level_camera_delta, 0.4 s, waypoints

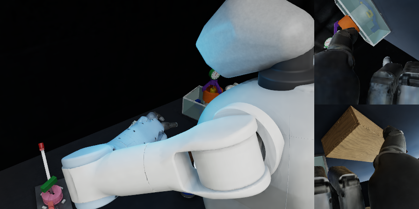R 337 747 927, -32 94 -13, 38 1 -92, 93, tips -67 -40 198, -69 -148 199, -27 -76 98, -7 -80 92, 11 -87 83. L 42 672 887, 65 59 47, -69 21 69, 61, tips -56 62 200, -55 134 200, -22 76 100, -3 78 94, 16 85 83. Camera 797, 0 55 84, 100 0 0

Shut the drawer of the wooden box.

R500500500500500500502t500500500i500500500m500500500l500500500 L532561442496537542502t500501500i500500500m500500500r500500500l500500500
